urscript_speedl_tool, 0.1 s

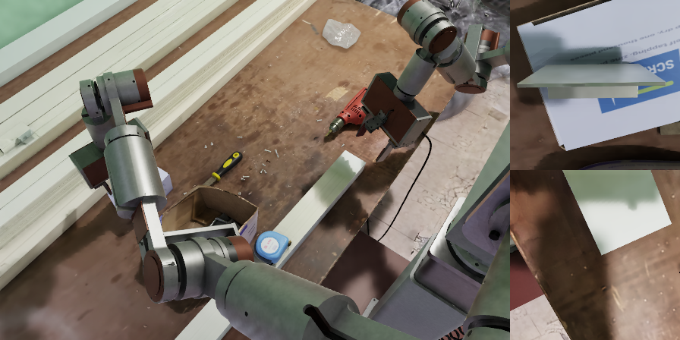R 284 785 617, -23 97 -10, -42 0 91, 78. L -300 788 519, -9 99 11, 76 -1 65, 79. Camera 914, 0 82 57, 100 0 0

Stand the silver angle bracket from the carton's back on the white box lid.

speedl(in_tool([0.000, 0.000, 0.000, 0.00, 0.00, 0.00]), a=5) # right
rq_move(24) # right
speedl(in_tool([0.007, 0.001, -0.055, 0.00, 0.00, 0.00]), a=5) # left
rq_move(14) # left
